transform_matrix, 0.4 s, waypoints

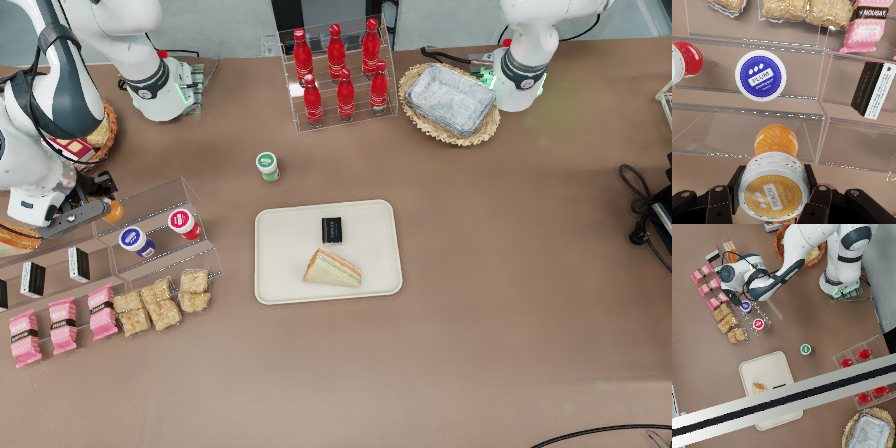R 436 -8 241, -21 -12 -97, 44 -90 1, 55. Camera 859 542 1054, -38 -3 -92, 4 100 -5
matrix: 0.871 0.443 -0.215 0.436 0.426 -0.897 -0.119 -0.008 -0.245 0.012 -0.969 0.241; gripper: 0.055

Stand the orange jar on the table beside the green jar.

matrix: 0.865 0.445 -0.231 0.434 0.430 -0.896 -0.115 -0.007 -0.258 0.000 -0.966 0.255; gripper: 0.015
